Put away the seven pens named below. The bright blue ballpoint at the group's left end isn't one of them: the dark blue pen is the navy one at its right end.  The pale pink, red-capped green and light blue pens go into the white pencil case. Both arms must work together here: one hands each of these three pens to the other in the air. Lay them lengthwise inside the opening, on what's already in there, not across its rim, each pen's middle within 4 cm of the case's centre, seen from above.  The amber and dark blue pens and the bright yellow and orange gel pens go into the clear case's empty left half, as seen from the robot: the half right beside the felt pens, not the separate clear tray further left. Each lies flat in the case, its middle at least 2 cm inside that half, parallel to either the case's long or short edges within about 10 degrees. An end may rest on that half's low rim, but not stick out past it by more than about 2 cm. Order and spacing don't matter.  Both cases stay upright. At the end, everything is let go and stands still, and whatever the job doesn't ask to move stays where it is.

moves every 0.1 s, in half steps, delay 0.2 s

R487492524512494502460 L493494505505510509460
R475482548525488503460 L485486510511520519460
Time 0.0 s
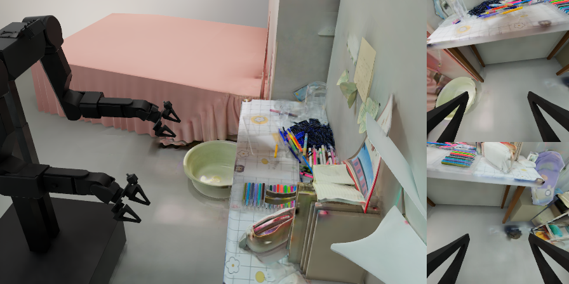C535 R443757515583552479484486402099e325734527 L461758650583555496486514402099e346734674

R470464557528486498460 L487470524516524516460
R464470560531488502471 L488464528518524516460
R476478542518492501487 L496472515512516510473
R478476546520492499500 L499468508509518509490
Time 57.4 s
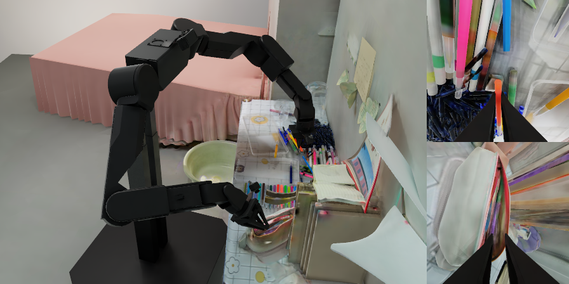C535 R543745487575563481548428451019e439699461 L594765625500600500401500485008e555665665

R476468504 L519480500
R461450509 L521462499
R451444498 L520446502
R451454519508502504500 L509430490
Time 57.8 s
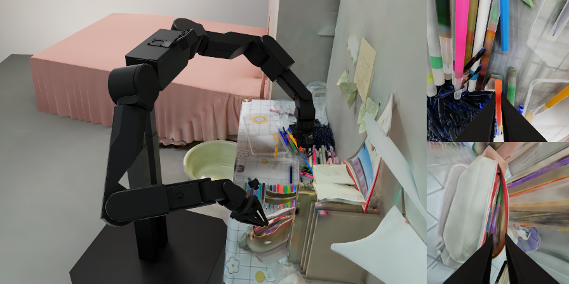C535 R543744489575563482548428450019e439699461 L593765625499600501401499486008e555665665

R461462547520502504500 L493426486495502498493
R480472541515498499500 L495448493
R490488537513500502500 L490468472495504498493
R497496546521504505500 L477484451497506499493
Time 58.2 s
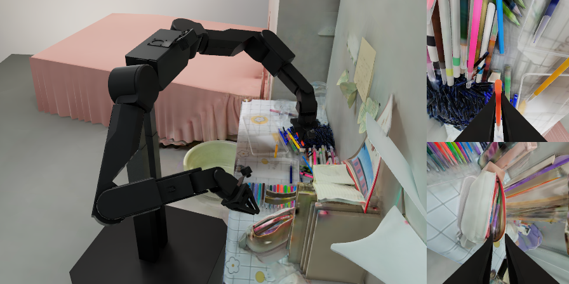C535 R535735493574566485548433444019e434695458 L594756622499600502401499487007e556660667

R502494561527504504500 L468484433494510500493
R504490562526502502500 L467486423494514500493
R503490552524502502500 L464486415494514502493
R504490547524504502500 L462488416494514502493
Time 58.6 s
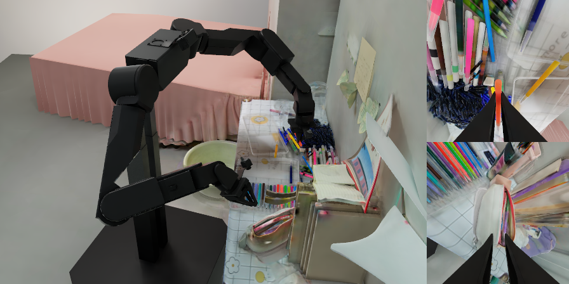C535 R535734503571570494550444434019e436699461 L590753616500600502400501491007e556659666

R501490534515502499500 L475488441494510500493
R500492530515502499500 L477488445496510499493
R498494530522504503500 L473490440496510499493
R499492540527504504500 L464490419494514500493
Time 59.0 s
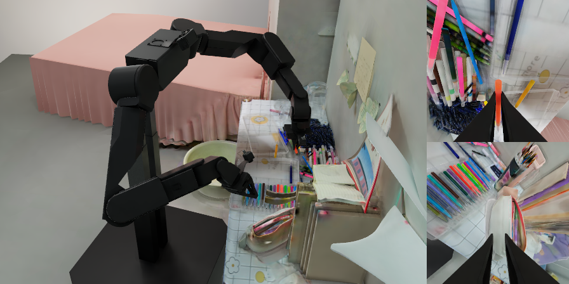C535 R535733511570571502549454426019e438704464 L584752603500600501400500498008e558660661

R498494526515502501500 L470490438496510501493
R494496525516502503500 L471492447496510501493
R493500528523504505500 L472494444496510501493
R495498535525504504500 L462494426496512501493
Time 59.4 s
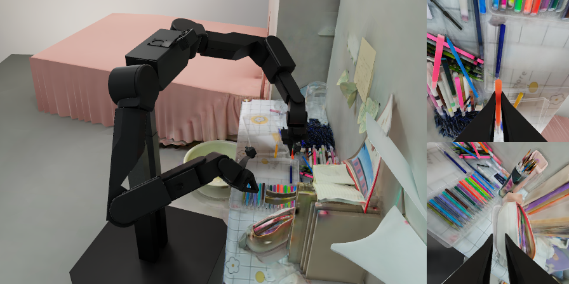C535 R536732516569572510548465419019e439707467 L579752592500600500400500505008e560662654

R493498523516502503500 L470494443496510501493
R494496525520502504500 L471496447496510501493
R491498535534506505500 L473502446498508501493
R493498542537506504500e485534535 L474516448496508501493
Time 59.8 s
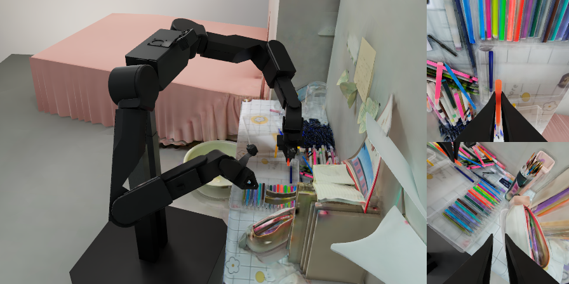C535 R536732522567572519547478414019e440710470 L574752582500600499401500511008e561664647

R492500543538506506500 L482530466496506501493
R495498534537508509500 L501540497
R493500530537506508500 L510542505
R495500527536508507500 L505526502
